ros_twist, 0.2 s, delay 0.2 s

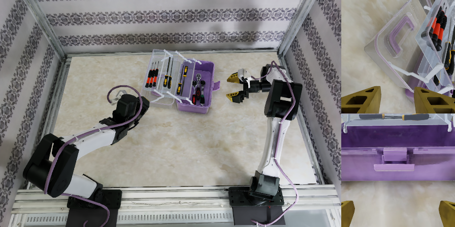R 480 -261 51, 16 95 -28, 98 -17 -2, 84. L 357 128 118, 78 -28 -56, 32 -60 74, 30. Camera -170 2 965, 49 1 -87, -1 -100 -2

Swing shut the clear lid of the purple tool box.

right_twist: {linear: {x: 0.000, y: 0.000, z: 0.000}, angular: {x: 0.00, y: 0.00, z: 0.00}}
right_gripper: {position: 0.084}
left_twist: {linear: {x: 0.015, y: 0.010, z: -0.100}, angular: {x: -0.49, y: -0.11, z: 0.40}}
left_gripper: {position: 0.033}
